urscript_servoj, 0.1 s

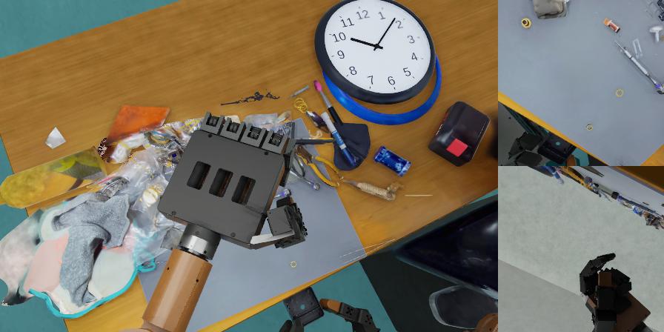R joints 121 -95 59 56 94 -49 -25, 397 -35 -5, 91 38 16, 41 -87 -29, 49, tips -92 -72 150, -116 -136 143, -76 -139 150, -37 -91 43, -18 -109 36. L joints -146 -71 -31 80 29 -46 82, 592 26 155, -10 -45 -89, 98 12 -18, 33, tips -96 79 145, -91 109 148, -68 128 146, -37 90 43, -18 109 35. Camera 444 150 760, 29 -12 -95, -10 -99 10
servoj([2.1202, -1.6507, 1.0217, 0.9805, 1.6373, -0.8525, -0.4315]) # right
rq_move(172) # right
set_thumb([-0.092, -0.072, 0.150]) # right
set_index([-0.116, -0.136, 0.143]) # right
set_middle([-0.076, -0.139, 0.150]) # right
set_ring([-0.037, -0.091, 0.043]) # right
set_little([-0.018, -0.109, 0.036]) # right
servoj([-2.5401, -1.2477, -0.5364, 1.3946, 0.5113, -0.8057, 1.4334]) # left
rq_move(199) # left
set_thumb([-0.096, 0.079, 0.145]) # left
set_index([-0.091, 0.109, 0.148]) # left
set_middle([-0.068, 0.128, 0.146]) # left
set_ring([-0.037, 0.090, 0.043]) # left
set_little([-0.018, 0.109, 0.035]) # left

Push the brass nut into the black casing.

rq_move(174) # right
set_index([-0.116, -0.136, 0.144]) # right
set_middle([-0.076, -0.138, 0.150]) # right
set_ring([-0.038, -0.091, 0.042]) # right
set_little([-0.018, -0.109, 0.035]) # right
servoj([-2.5697, -1.3456, -0.5267, 1.2957, 0.4012, -0.8314, 1.6313]) # left
rq_move(200) # left
set_thumb([-0.095, 0.078, 0.145]) # left
set_index([-0.092, 0.110, 0.148]) # left
set_middle([-0.069, 0.128, 0.146]) # left
set_ring([-0.037, 0.091, 0.043]) # left
set_little([-0.019, 0.110, 0.035]) # left
